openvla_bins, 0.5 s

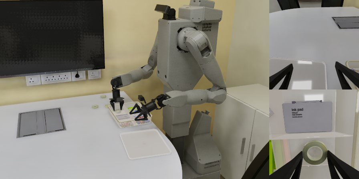R -130 155 2060, 8 99 9, -95 10 -29, 51. L -5 167 1707, -87 46 -17, -35 -32 88, 90. Camera 888, 0 -94 -34

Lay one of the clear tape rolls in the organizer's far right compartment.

131 136 130 129 126 128 189 128 128 128 128 128 128 253
